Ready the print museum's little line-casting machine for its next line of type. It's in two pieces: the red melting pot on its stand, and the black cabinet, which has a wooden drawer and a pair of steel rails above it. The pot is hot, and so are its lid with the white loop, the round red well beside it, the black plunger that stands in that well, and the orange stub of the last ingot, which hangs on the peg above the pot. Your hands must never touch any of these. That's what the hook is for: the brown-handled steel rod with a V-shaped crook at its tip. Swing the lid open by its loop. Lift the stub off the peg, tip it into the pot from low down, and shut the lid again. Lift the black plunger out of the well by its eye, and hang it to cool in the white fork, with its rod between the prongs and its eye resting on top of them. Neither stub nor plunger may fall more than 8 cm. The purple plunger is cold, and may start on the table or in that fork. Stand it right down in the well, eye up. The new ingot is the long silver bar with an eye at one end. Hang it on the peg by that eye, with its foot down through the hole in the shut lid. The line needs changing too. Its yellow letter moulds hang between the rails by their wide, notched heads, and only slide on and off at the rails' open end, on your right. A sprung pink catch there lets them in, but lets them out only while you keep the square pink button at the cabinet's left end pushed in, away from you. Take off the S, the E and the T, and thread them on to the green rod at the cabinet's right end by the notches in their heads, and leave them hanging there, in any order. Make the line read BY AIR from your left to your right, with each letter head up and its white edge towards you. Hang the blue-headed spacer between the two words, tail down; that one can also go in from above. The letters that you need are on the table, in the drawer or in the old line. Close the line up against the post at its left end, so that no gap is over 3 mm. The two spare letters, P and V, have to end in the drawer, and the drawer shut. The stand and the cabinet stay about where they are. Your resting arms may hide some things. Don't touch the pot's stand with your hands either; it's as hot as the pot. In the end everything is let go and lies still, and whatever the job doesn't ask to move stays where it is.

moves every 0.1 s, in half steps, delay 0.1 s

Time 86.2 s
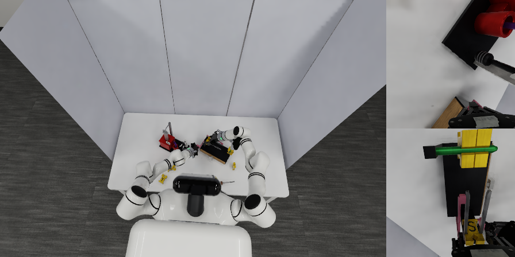C561 R526835410455585527447499415050e573752338 L507856406533577555476451584000e441771331

R499498502500500500475
R497498501500500500475
R499498502500500500483
R499498502500500500489
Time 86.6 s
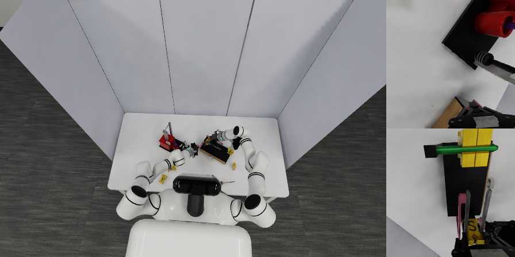C561 R526835411455585527447499415036e573751338 L507856406533577555476451584000e441771331

R500498500500500500489
R498500499500500500489
hold
hold
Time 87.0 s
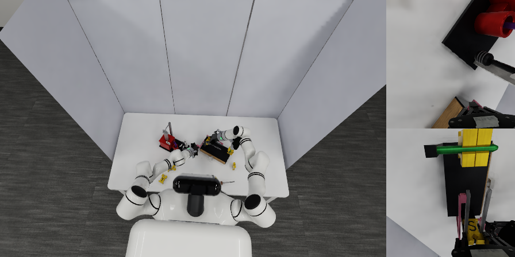C561 R526835411455585527447499415036e574752337 L507856406533577555476451584000e441771331

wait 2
R513498492
R529498482
R552500470
R567506461
R575508457
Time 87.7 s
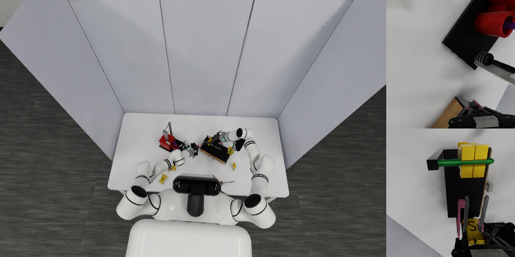C561 R530834408454584528447500415036e580754334 L507856406533577555476451584000e441771331

R573506456
R573506456
R573506456
R565506460
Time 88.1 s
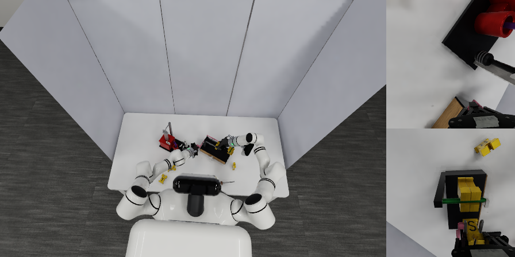C561 R542834400454584528447500415036e591756326 L507856406533577555476451584000e441771331

R558504462
R531502457
R508502450
R494502452499502497490
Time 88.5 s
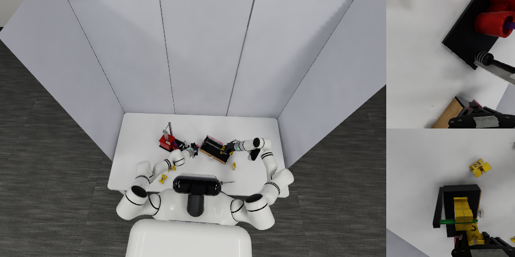C561 R549834392454584527447499415036e599758318 L507856406533577555476451584000e441771331

R498500455499506496490
R506498454492528491490
R517498455485548487490e510518461
R526496460487568483490e490532467
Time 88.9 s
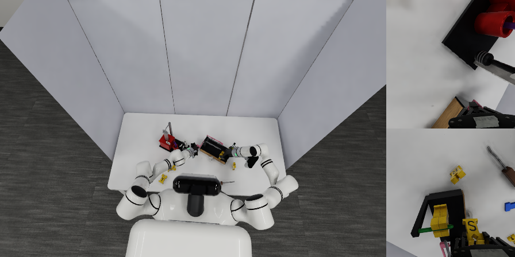C561 R547834383460587529434495425036e602760311 L507856406533577555476451584000e441771331

R522498463487586483490
R516500476494592486490
R514500494500592487490
R511502512509590490490
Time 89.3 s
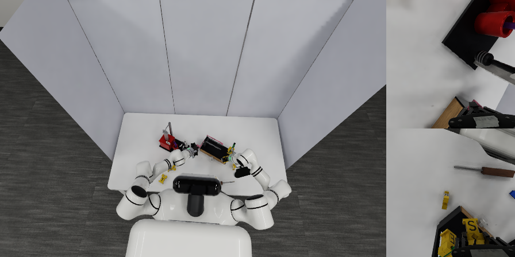C561 R553834377492592537402499481036e594768308 L507856406533577555476451584000e441771331

R509504524517588493490e386552507
R507506525518574495490e402536504
R501508523518560497490
R502504520513538498490
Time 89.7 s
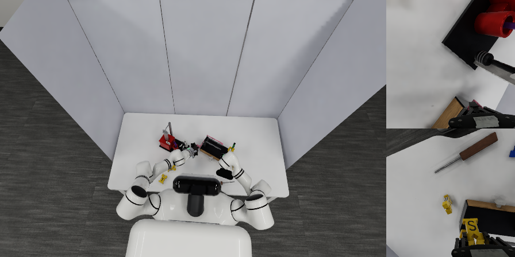C561 R556835381520588544408501540036e576776310 L507856406533577555476451584000e441771331

R502502513509522497490
R504500508505510497490e503490518
R501498504e512490516
R513494506
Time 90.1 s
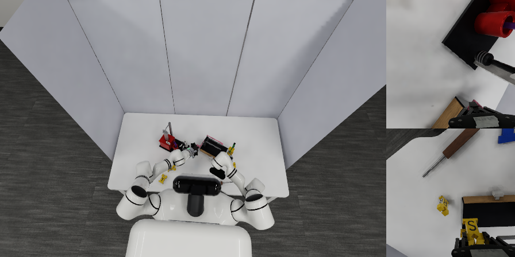C561 R554836383526585545415499552036e571777312 L507856406533577555476451584000e441771331

R515496505
R512496502
R512496502
R508498502
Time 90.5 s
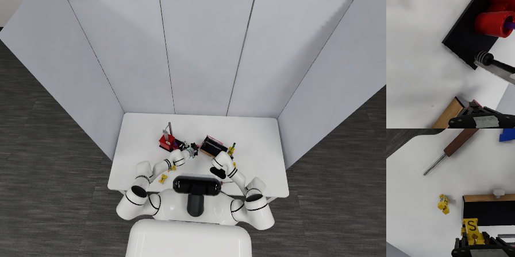C561 R555835384527585545415499552036e572776313 L507856406533577555476451584000e441771331

R504500501
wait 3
R501500503
R503500503
R503500505499500502490e517486518
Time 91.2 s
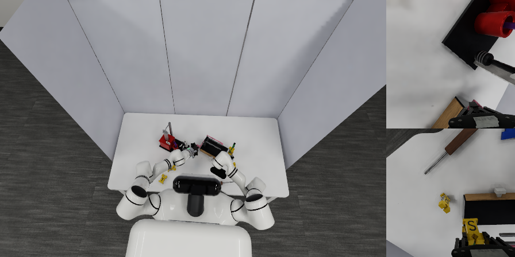C561 R556835384528585545415500552036e572776313 L507856406533577555476451584000e441771331

R503500505e522482524
R508498509
R506498508
R501500504
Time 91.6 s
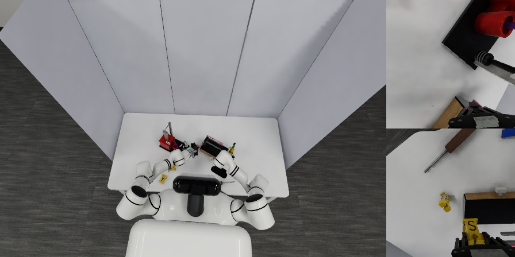C561 R557835385527585545415499553036e575774316 L507856406533577555476451584000e441771331

R500500506e511486518
R503500505e514482521
R506496508
R504498508
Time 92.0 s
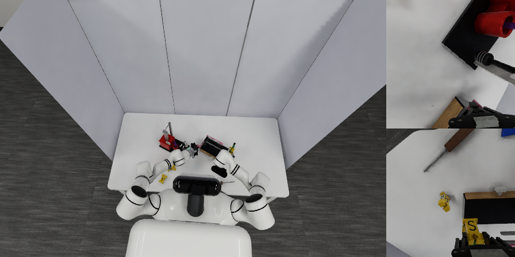C561 R557835385527585545415499552036e577772318 L507856406533577555476451584000e441771331

R500500506
R503498505
R503498505e508488513
R502500507e510486516
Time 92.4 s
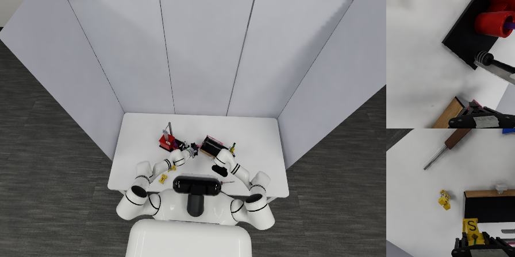C561 R558835386527585545415499553036e578771318 L507856406533577555476451584000e441771331

R504498508
R504498508
R501500504
R500498506
